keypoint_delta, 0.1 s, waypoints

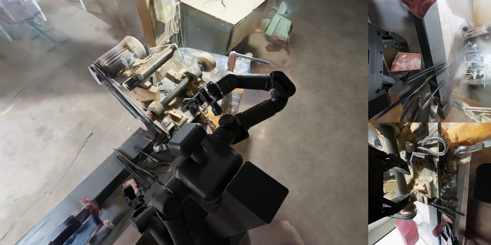R -2 1095 730, -61 78 12, -51 -27 -82, 65. L -323 1409 327, -39 71 59, 83 0 56, 62. Camera 1467, 0 87 50, 100 0 0

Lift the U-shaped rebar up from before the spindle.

R551499500578487560558554556 L500502500503498502495498497
